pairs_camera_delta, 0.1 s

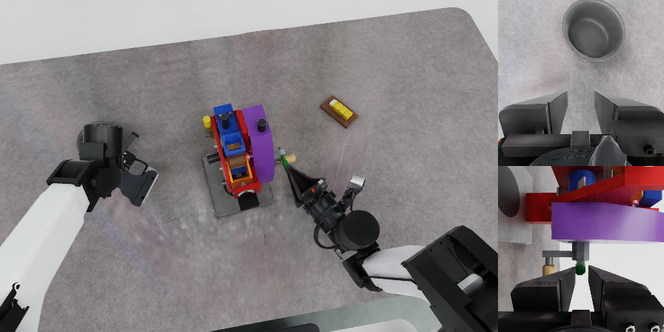R 87 11 678, -58 -74 34, -1 -41 -91, 14. L -300 0 713, -30 -8 95, 56 -82 11, 29. Camera 748, 0 -39 -92

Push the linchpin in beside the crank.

R: grip=+2 | L: position x=+0 y=+0 z=+0 rotation rx=-0.1 ry=+0.0 rz=+0.0
